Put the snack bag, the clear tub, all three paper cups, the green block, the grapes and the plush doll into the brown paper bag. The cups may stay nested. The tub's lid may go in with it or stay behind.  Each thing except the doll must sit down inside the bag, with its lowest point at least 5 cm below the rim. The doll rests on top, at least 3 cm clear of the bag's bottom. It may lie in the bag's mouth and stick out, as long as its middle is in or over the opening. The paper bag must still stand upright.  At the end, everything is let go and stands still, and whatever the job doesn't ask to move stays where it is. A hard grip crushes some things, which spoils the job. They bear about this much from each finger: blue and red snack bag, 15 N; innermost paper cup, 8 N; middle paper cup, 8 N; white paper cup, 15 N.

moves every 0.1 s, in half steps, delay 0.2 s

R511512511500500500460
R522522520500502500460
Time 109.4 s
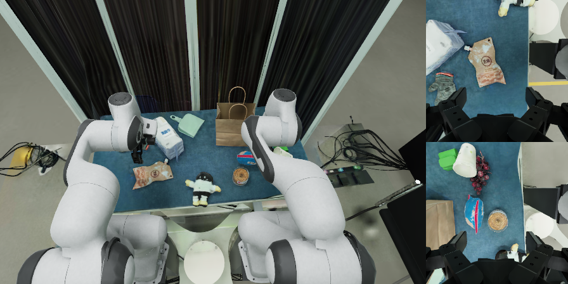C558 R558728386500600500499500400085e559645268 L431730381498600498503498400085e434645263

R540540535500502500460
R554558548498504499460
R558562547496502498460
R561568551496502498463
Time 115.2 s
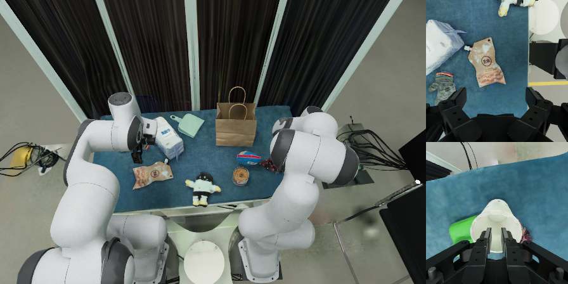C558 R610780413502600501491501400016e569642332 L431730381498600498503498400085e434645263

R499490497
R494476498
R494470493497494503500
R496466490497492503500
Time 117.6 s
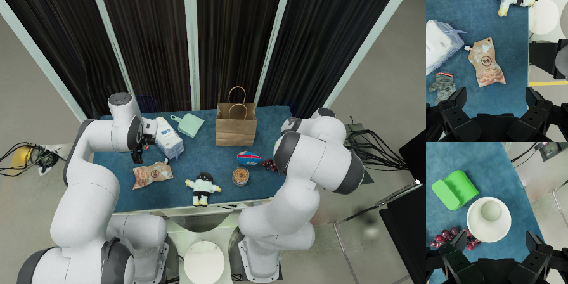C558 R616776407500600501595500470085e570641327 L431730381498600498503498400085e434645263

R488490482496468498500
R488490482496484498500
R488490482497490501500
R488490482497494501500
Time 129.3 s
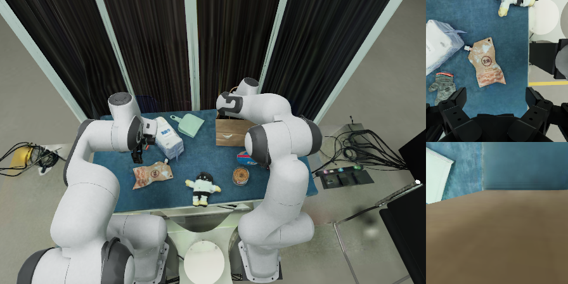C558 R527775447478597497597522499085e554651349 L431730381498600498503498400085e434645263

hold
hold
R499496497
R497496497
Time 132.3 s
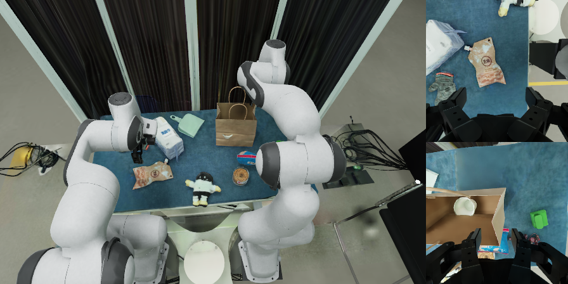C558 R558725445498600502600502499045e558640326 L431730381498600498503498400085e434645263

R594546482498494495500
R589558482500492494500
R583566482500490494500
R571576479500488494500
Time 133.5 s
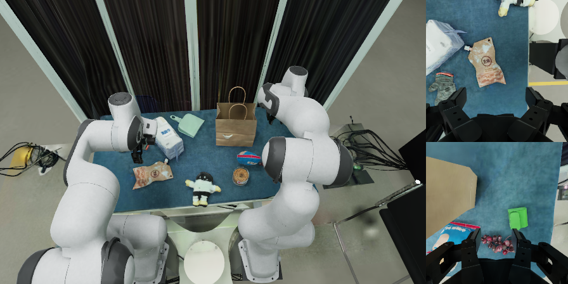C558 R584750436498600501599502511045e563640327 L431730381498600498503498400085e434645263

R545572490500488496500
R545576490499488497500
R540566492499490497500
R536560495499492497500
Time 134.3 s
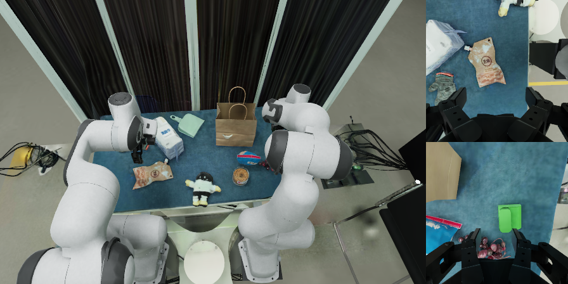C558 R593767430500600500598500519045e566643333 L431730381498600498503498400085e434645263

R522530505
R519528506500496500500
R519526506
R519526506
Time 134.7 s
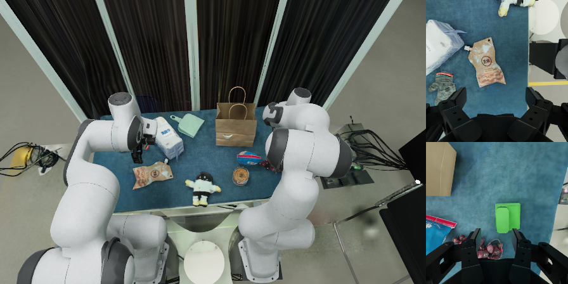C558 R595772429500600500598500521045e566644335 L431730381498600498503498400085e434645263

R520528504498496499500
R517524505
R514520508
R511516509
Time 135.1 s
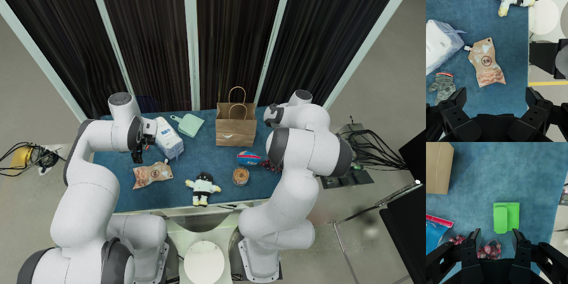C558 R597774428499600500597500523045e567644336 L431730381498600498503498400085e434645263

R511512511
R511510511
R511510511
R509510510
R507506509
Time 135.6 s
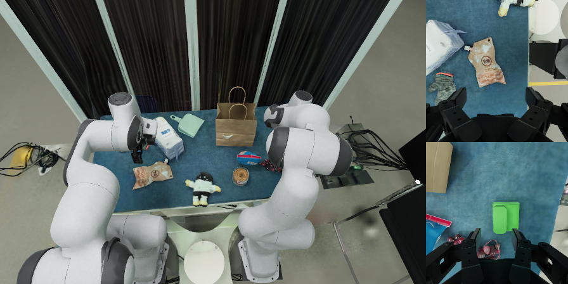C558 R597775428500600500597500523045e567645337 L431730381498600498503498400085e434645263

R505504509
R501500507
R498498504
hold
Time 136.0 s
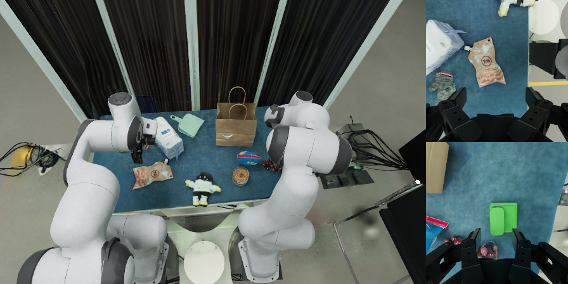C558 R598776429500600500597500523045e568645338 L431730381498600498503498400085e434645263

R496498498
R497498497
R497498497
R500498496
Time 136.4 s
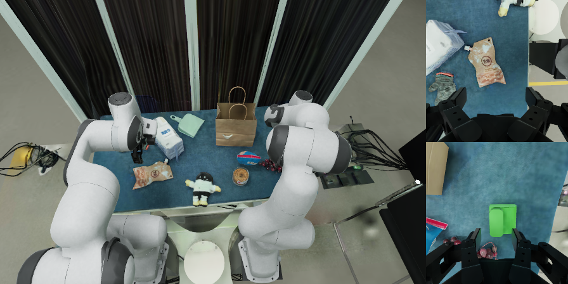C558 R598776430500600500597500524045e568645339 L431730381498600498503498400085e434645263

R500498496
R500498496
R499498497
R497498497
R497514497
R499528497500498500500
R499550497500496500500
R501568498502494501500
R501574503503494499500
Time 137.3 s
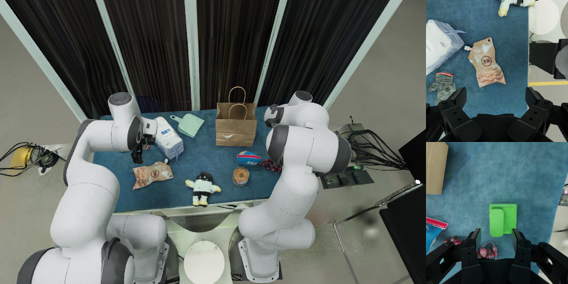C558 R598777429500600499597500524045e568646340 L431730381498600498503498400085e434645263

R501572503503494499500
R500562504
R500550506
R497532507
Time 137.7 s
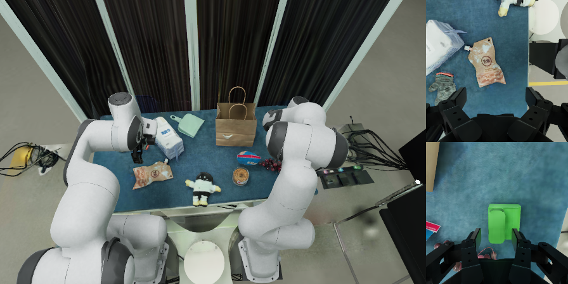C558 R599786428500600498597500526045e569649345 L431730381498600498503498400085e434645263

R496518509
R496510509504498502469
R495506511506498502469
R495506511506498502472
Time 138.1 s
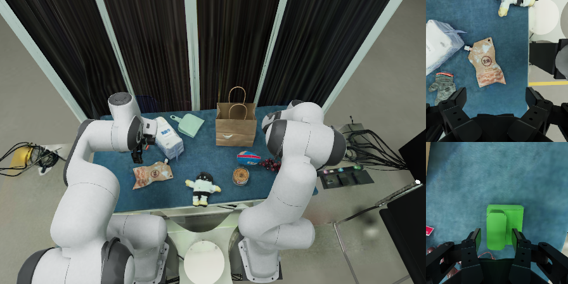C558 R599791428501600498596500526044e569651348 L431730381498600498503498400085e434645263

R499506508504500502481
R501506503502500501490
R502506501500500500490
R502506501500500500490
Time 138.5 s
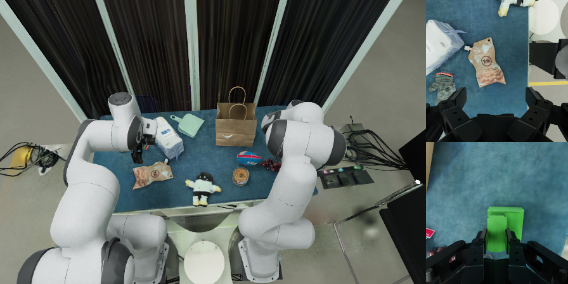C558 R598791429500600500596500527024e569651348 L431730381498600498503498400085e434645263

R502506501
R502506501
R502506501
R502506501
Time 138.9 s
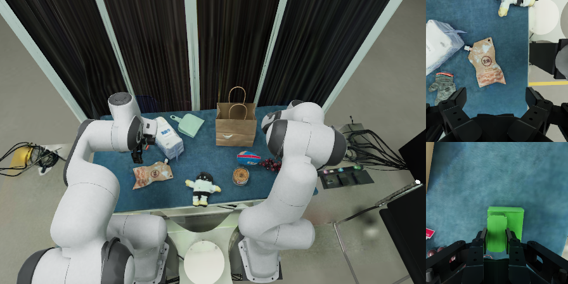C558 R598791429500600500596500527024e570651347 L431730381498600498503498400085e434645263

R502488501
R502472501
R500434500500504500490
R500398500500508500490
R488358502500512500490
R478332500498516499490
R460324503498518499490
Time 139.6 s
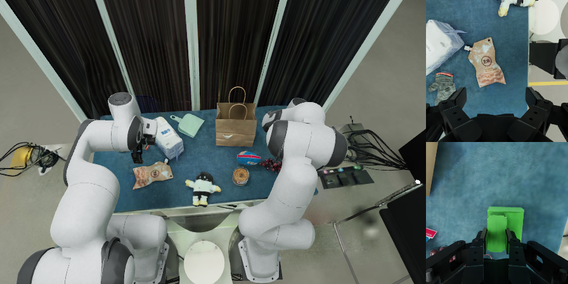C558 R598786431500600501597500526024e569649345 L431730381498600498503498400085e434645263

R444328505496520498490
R432336509495520496490
R429344510495520496490
R430348513495520496490
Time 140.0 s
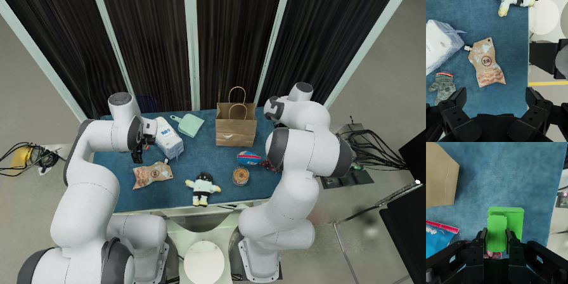C558 R593764435498600502598501519024e566643334 L431730381498600498503498400085e434645263

R435348512493520495490
R439350512493520495490
R441348513493522495490
R446360510496520494490
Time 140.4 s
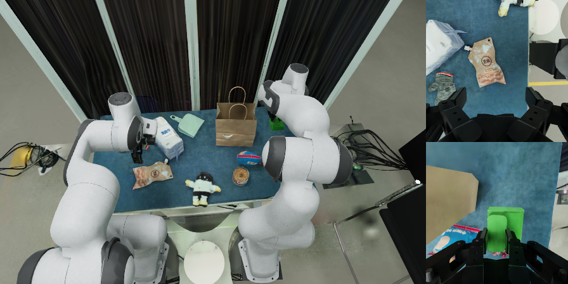C558 R582744440498600502599502512024e563641328 L431730381498600498503498400085e434645263

R452372506494518493490
R466400499494516493490
R479422494494514493490
R492448488494510493490
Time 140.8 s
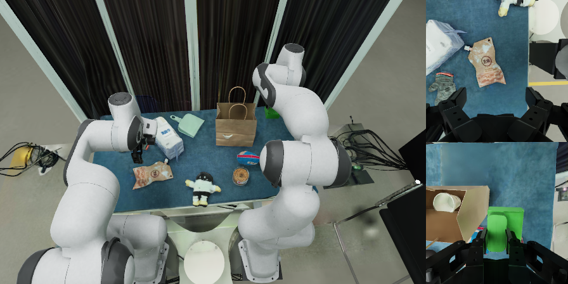C558 R573726444498600502600502505024e561640325 L431730381498600498503498400085e434645263

R500466483494508493490
R505476483494508493490
R506480481494506493490
R506480481494506493490
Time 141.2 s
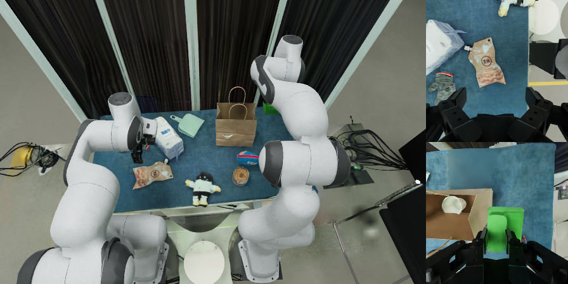C558 R570720445498600502600502502024e560640325 L431730381498600498503498400085e434645263

R506480481494506493490
R502482484496504494490
R501486487
R501490492
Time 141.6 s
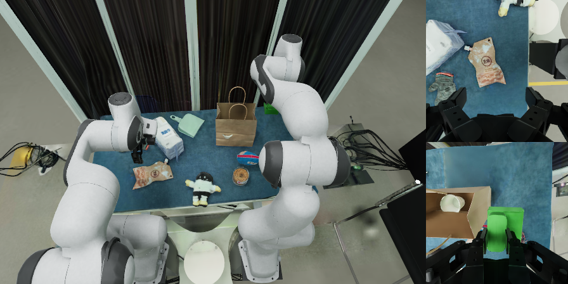C558 R571719444499600500600501500024e560640325 L431730381498600498503498400085e434645263

R503496493
R504500495
R503502497
R501504498
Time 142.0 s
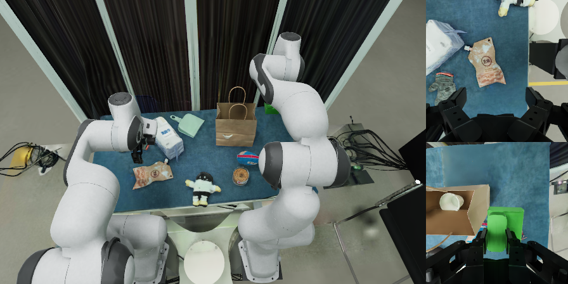C558 R571718443501600500600499499024e560639324 L431730381498600498503498400085e434645263

R498504499
R496504498
R498504499
hold
hold
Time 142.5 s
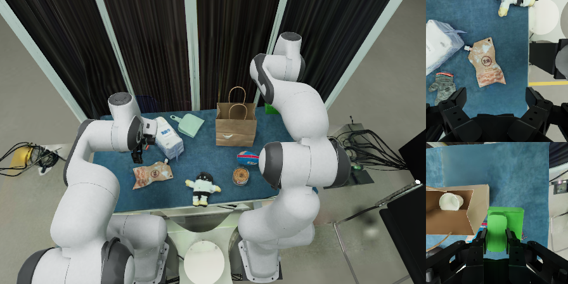C558 R571718443501600500600499499024e560639324 L431730381498600498503498400085e434645263

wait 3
R481500503
R464500505
R436502509
R414502510
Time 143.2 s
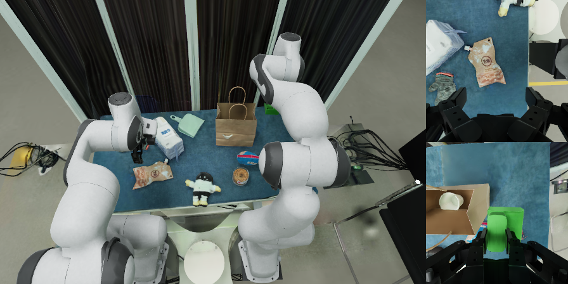C558 R570718443501600499600499500024e560639324 L431730381498600498503498400085e434645263

R411504511
R407508512
R408512514
R404516517
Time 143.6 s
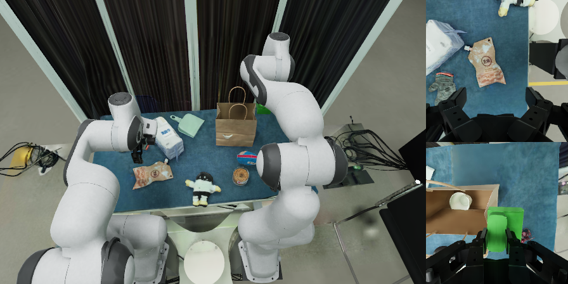C558 R559718443501600499600499501024e558639324 L431730381498600498503498400085e434645263

R430516519
R436534519
R439550523501506498490
R448554522
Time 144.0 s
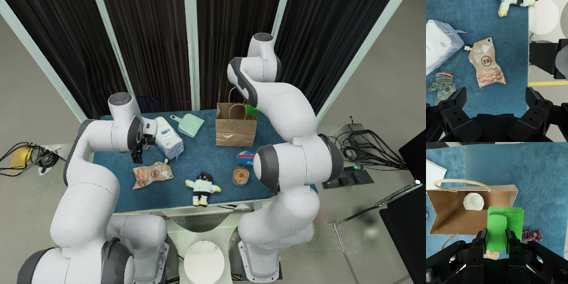C558 R547719444501600500600499501024e556640325 L431730381498600498503498400085e434645263

R458572519500504496490
R471586518500504494490
R481596516500504494490
R490604513500504494490
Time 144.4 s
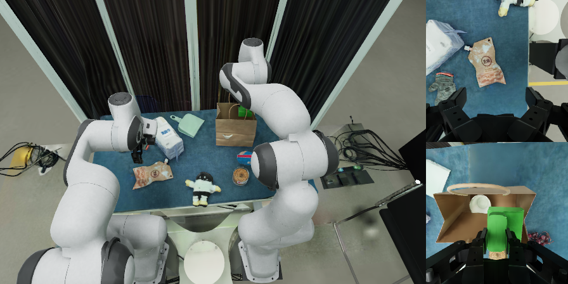C558 R540727445502600499600498500024e555641328 L431730381498600498503498400085e434645263

R495606511500502494490
R500604511503502493490
R498578510502502494490
R498578510502504494490
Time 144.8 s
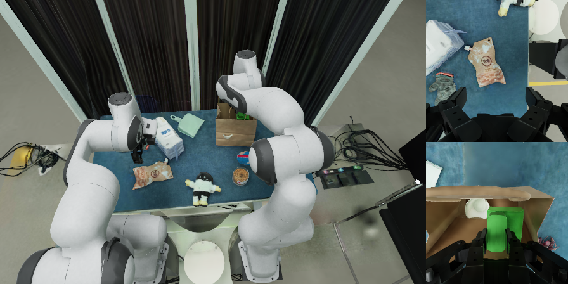C558 R539741445505600499600495501024e554642333 L431730381498600498503498400085e434645263

R497580512502504494490
R499592513502504494490
R499576513
R502578512
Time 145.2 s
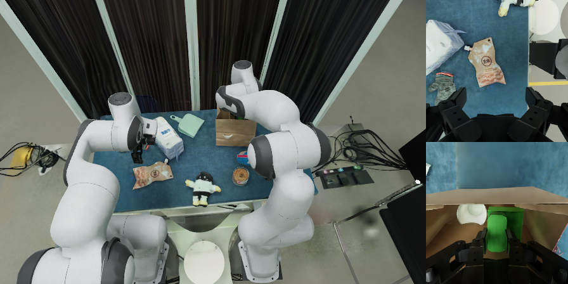C558 R540752445509600500600491501024e554644337 L431730381498600498503498400085e434645263

R504574512502504496490
R506568513
R507564514
R507558514
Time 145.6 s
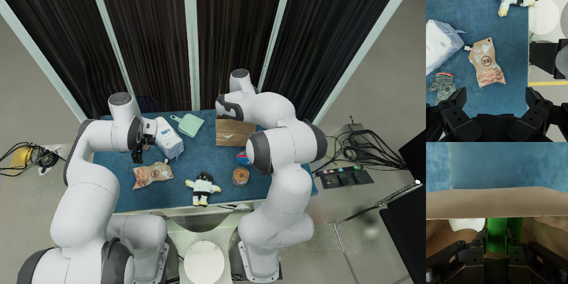C558 R540763445510599499599490501024e554646341 L431730381498600498503498400085e434645263

R507548516503504497490
R507542514
R506532513
R504528512
